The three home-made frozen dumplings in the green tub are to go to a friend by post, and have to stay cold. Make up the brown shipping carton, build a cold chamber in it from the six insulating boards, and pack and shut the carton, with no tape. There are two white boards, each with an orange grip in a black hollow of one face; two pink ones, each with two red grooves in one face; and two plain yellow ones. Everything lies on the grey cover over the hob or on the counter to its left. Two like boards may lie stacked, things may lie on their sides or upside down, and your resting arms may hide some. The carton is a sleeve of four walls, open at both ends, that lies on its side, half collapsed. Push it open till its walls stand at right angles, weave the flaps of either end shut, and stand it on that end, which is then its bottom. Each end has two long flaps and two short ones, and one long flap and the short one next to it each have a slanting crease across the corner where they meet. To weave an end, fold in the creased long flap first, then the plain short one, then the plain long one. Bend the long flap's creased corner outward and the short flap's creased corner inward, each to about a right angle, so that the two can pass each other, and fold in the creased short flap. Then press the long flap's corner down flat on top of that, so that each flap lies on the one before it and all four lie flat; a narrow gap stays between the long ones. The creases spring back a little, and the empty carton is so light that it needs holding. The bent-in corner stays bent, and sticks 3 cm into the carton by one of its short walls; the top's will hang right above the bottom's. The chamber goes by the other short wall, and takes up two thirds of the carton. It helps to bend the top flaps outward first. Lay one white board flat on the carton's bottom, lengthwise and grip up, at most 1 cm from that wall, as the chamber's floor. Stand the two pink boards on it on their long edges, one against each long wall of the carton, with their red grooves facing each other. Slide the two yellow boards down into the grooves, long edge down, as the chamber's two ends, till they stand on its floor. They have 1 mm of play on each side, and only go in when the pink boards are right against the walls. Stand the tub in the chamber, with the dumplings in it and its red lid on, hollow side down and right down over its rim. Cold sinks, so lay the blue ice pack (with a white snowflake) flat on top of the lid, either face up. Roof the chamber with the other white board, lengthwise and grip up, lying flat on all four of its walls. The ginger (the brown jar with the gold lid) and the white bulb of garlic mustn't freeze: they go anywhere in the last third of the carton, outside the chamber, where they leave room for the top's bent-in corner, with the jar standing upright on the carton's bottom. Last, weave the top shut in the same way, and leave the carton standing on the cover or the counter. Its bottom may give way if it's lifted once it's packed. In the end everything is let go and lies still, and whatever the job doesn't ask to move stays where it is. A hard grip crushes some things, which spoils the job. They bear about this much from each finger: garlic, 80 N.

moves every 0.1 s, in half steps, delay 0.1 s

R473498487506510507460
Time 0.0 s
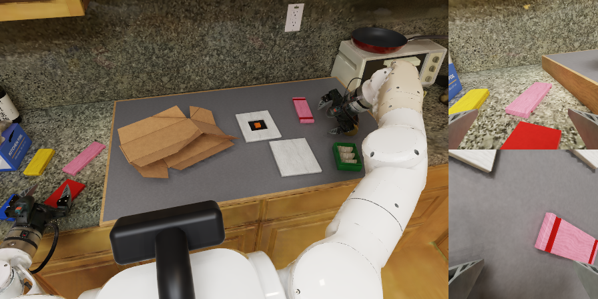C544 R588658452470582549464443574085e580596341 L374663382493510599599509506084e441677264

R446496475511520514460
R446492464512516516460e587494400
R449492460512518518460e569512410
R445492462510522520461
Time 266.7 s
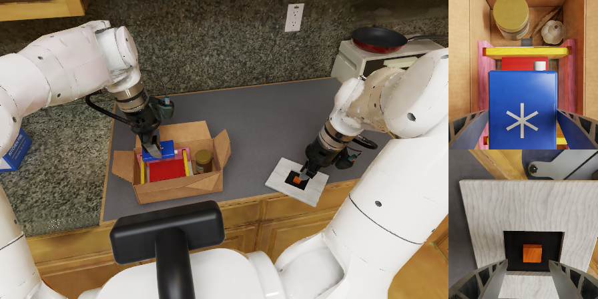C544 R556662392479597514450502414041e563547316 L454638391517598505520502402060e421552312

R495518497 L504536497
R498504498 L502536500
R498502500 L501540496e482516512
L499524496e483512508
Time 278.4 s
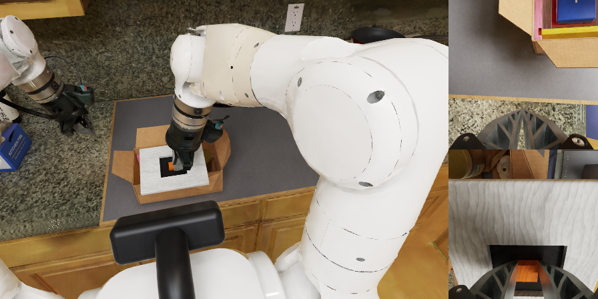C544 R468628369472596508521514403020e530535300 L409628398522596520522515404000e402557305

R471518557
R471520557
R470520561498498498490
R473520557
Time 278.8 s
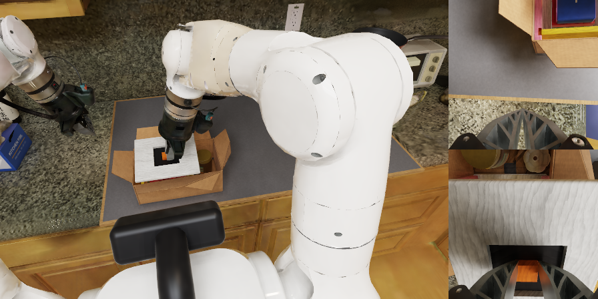C544 R461630381472596508521514403020e524539311 L409628398522596520522515404000e402557305

R474530552
R475540548
R485534534
R495538513
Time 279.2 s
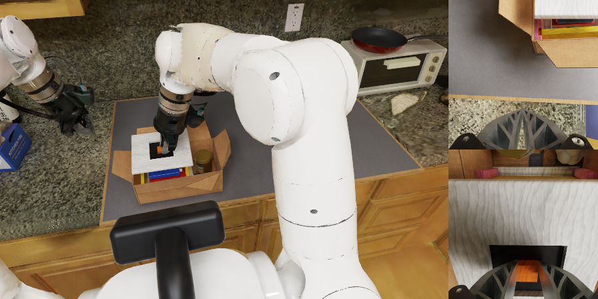C544 R456636391472596507521513403020e518544321 L409628398522596520522515404000e402557305

R501540504
R505542497
R504526497
R503520493
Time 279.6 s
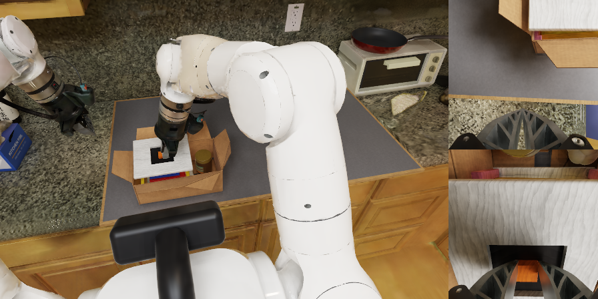C544 R456643392472596507521513403020e517546324 L409628398522596520522515404000e402557305

R502520491496500499490
R502520489493500497490
R500518492
R501510496
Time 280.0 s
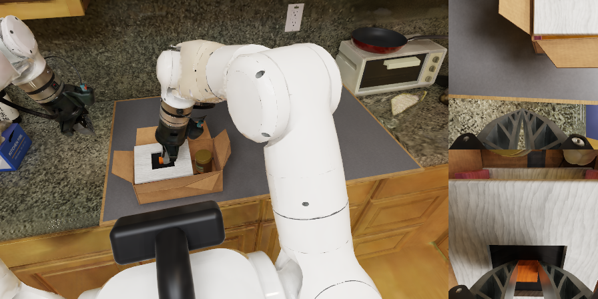C544 R456646391473596505521511403020e516548326 L409628398522595520522515404000e402557305

R502510498491500498490
R500514500485500497490
R501516504483500497490
R501512504487500497490
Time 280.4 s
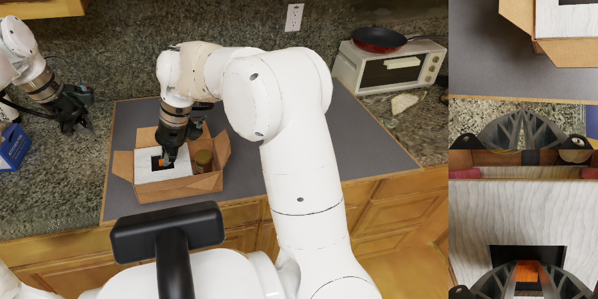C544 R455649391474597498521504402020e515550329 L409628398522596520522515404000e402557305

R501506504493500497490
hold
R504502499
R504502499
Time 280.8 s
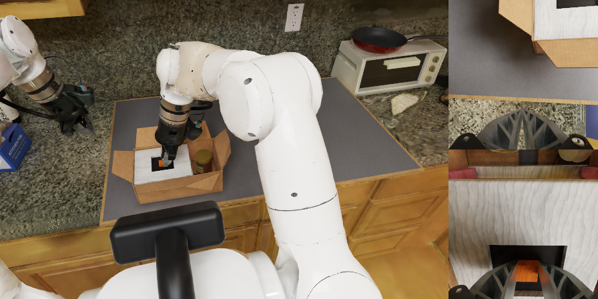C544 R455650391475597494521499402020e514553332 L409628398522596520522515404000e402557305

R504502499
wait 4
R500500500500500500514
R500500500500500500512
R500480500500500500509
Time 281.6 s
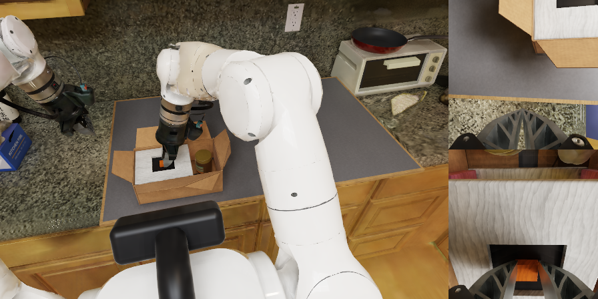C544 R456650391475597494521499402025e514553332 L409628398522595520522515404000e402557305

R500462500
R499436504
R499424504
R497416507
